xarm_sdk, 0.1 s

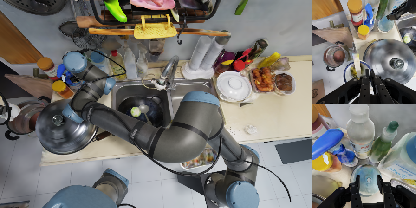R 679 333 155, 42 20 -88, 43 -90 0, 43. L 452 560 317, 26 -9 -96, -31 -95 0, 7. Camera 183 69 863, 37 -13 -92, -15 -99 8
right.set_servo_cartesian([679.0, 333.4, 154.8, 179.8, -27.8, 25.3])
right.set_gripper_position(417)
left.set_servo_cartesian([451.9, 559.9, 316.7, 180.0, -16.1, -18.4])
left.set_gripper_position(64)

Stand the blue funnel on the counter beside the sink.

right.set_servo_cartesian([682.4, 333.3, 145.0, 179.9, -27.8, 25.2])
right.set_gripper_position(411)
left.set_servo_cartesian([451.9, 559.8, 316.6, 180.0, -16.1, -18.3])
left.set_gripper_position(1)
